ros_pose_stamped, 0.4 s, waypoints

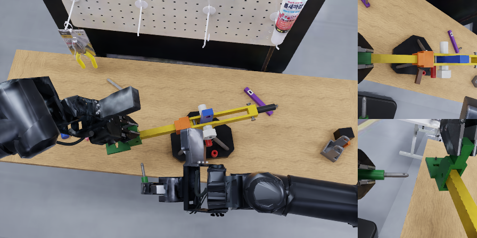R 284 81 300, 6 71 -70, 23 -69 -68, 15. L 408 138 348, 19 -48 -86, -94 -33 -2, 16. Camera 136 -7 1164, 36 4 -93, 11 -99 0
right_pose: {position: {x: 0.2835, y: 0.0813, z: 0.2998}, orientation: {x: -0.917, y: -0.098, z: -0.072, w: 0.381}}
right_gripper: {position: 0.0150}
left_pose: {position: {x: 0.4081, y: 0.1380, z: 0.3480}, orientation: {x: 0.783, y: -0.561, z: 0.225, w: 0.147}}
left_gripper: {position: 0.0161}

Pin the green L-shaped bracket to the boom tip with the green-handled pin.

right_pose: {position: {x: 0.3148, y: 0.0911, z: 0.2985}, orientation: {x: -0.915, y: -0.101, z: -0.071, w: 0.385}}
right_gripper: {position: 0.0000}
left_pose: {position: {x: 0.4089, y: 0.1360, z: 0.3489}, orientation: {x: 0.782, y: -0.561, z: 0.226, w: 0.148}}
left_gripper: {position: 0.0000}
